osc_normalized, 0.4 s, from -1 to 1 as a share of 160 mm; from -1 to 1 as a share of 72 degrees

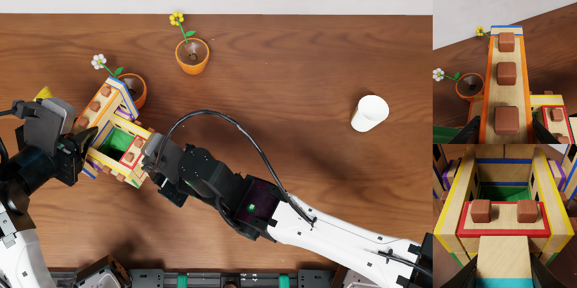R 225 154 238, 42 78 -46, 88 -47 1, 32. L 255 254 337, 76 -41 -50, -47 -88 0, 31. Camera 24 31 901, 34 0 -94, 0 -100 0

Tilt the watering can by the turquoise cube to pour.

[0.007, 0.014, 0.050, 0.003, 0.000, 0.002, 0.33, 0.003, 0.002, -0.001, 0.000, 0.000, 0.000, 1.00]
